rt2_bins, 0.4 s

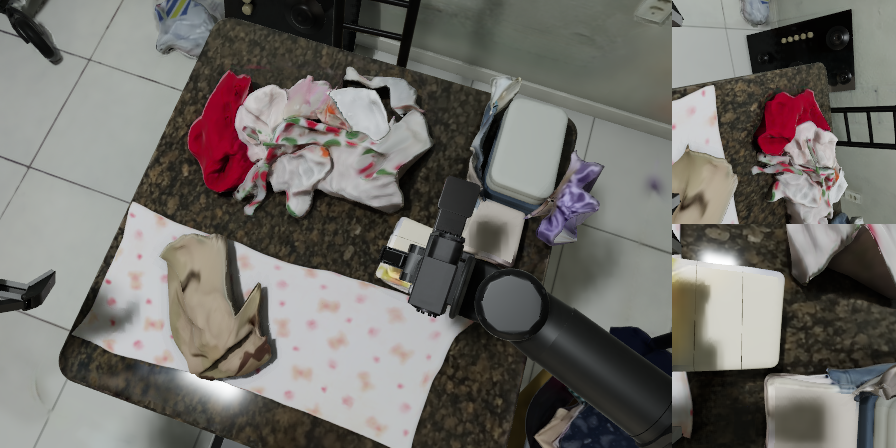R 438 -64 112, 25 -1 -97, -1 -100 0, 107. L 260 475 223, 77 -23 -60, -27 -96 2, 107. Camera 219 14 959, 27 9 -96, 32 -95 0

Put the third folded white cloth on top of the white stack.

0 100 74 149 128 128 128 0 128 128 128 128 128 128 0
